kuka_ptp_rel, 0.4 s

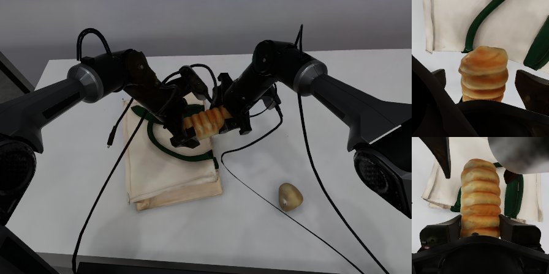R joints 28 136 -114 31 59 83, 393 76 165, 0 52 -86, 89 39 24, 53. L joints -17 107 -75 -17 54 57, 360 148 178, 10 -29 -95, 90 43 -4, 89. Camera 3 -2 733, 51 16 -85, 10 -99 -13

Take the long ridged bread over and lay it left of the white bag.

R: PTP_REL {A1 0.00, A2 0.05, A3 0.00, A4 0.00, A5 0.00, A6 0.00}
R: GRIP(46.2)
L: PTP_REL {A1 -0.40, A2 1.52, A3 0.27, A4 -0.56, A5 -1.57, A6 0.26}
L: GRIP(78.6)
